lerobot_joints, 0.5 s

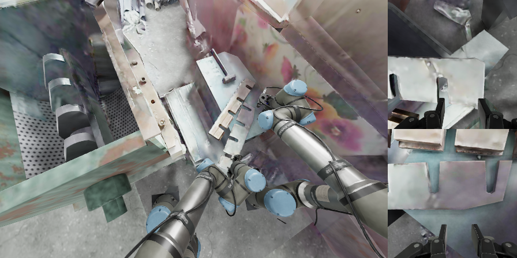R joints -83 -95 -118 -60 89 -50, 468 -366 115, -2 -2 -100, 83 -55 -1, 38. L joints -141 -95 -133 -32 98 70, 200 -131 70, 20 -7 -98, -83 51 -20, 50. Camera 219 144 895, 26 -9 -96, -12 -99 6
{"right_j1.pos": -83.4, "right_j2.pos": -95.1, "right_j3.pos": -117.7, "right_j4.pos": -59.8, "right_j5.pos": 88.7, "right_j6.pos": -50.3, "right_grip.pos": 44, "left_j1.pos": -141.3, "left_j2.pos": -94.7, "left_j3.pos": -132.8, "left_j4.pos": -32.1, "left_j5.pos": 98.0, "left_j6.pos": 70.1, "left_grip.pos": 57}

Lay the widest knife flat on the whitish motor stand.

{"right_j1.pos": -89.6, "right_j2.pos": -111.7, "right_j3.pos": -89.7, "right_j4.pos": -88.6, "right_j5.pos": 102.9, "right_j6.pos": -54.0, "right_grip.pos": 50, "left_j1.pos": -147.9, "left_j2.pos": -96.4, "left_j3.pos": -149.3, "left_j4.pos": 12.5, "left_j5.pos": 107.5, "left_j6.pos": 69.9, "left_grip.pos": 57}
